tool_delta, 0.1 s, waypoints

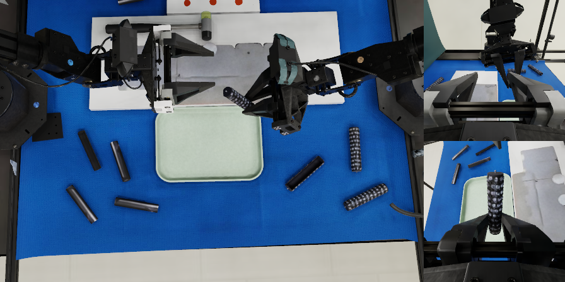R 70 791 222, -80 59 -12, 0 20 98, 18. L -12 718 268, 100 2 4, 4 -1 -100, 51. Camera 925, 0 98 19, 100 0 0

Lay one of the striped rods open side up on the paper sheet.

R516518500501528491487 L509502506499503500499
